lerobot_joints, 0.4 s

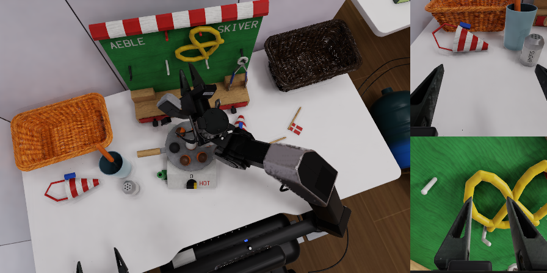R joints 43 126 -92 -43 -45 -59, 491 -42 270, 99 -2 15, -13 -65 75, 33. L joints 2 3 -1 -3 1 1, 128 336 111, 100 3 -3, 2 -100 -4, 92. Camera 158 28 845, 26 -9 -96, -33 -95 0
{"right_j1.pos": 43.0, "right_j2.pos": 125.6, "right_j3.pos": -92.3, "right_j4.pos": -42.9, "right_j5.pos": -44.6, "right_j6.pos": -58.6, "right_grip.pos": 36, "left_j1.pos": 1.5, "left_j2.pos": 2.8, "left_j3.pos": -0.8, "left_j4.pos": -3.1, "left_j5.pos": 1.2, "left_j6.pos": 0.9, "left_grip.pos": 100}

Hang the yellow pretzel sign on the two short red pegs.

{"right_j1.pos": 37.6, "right_j2.pos": 120.5, "right_j3.pos": -91.1, "right_j4.pos": -34.4, "right_j5.pos": -38.7, "right_j6.pos": -61.4, "right_grip.pos": 39, "left_j1.pos": 1.5, "left_j2.pos": 2.8, "left_j3.pos": -0.8, "left_j4.pos": -3.1, "left_j5.pos": 1.2, "left_j6.pos": 0.9, "left_grip.pos": 100}
